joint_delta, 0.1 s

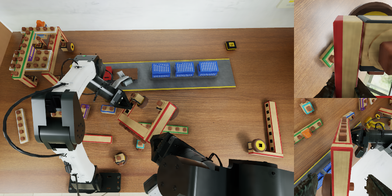R joints 79 69 89 -76 21 -77, 108 4 332, 45 45 -77, 34 71 61, 53. L joints -2 117 83 -84 46 47, 284 118 113, -34 -71 -61, -43 -46 78, 15. Camera 60 36 785, 36 1 -93, 0 -100 -1

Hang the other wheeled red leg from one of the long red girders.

R504494507491514515501 L500500500500500500485
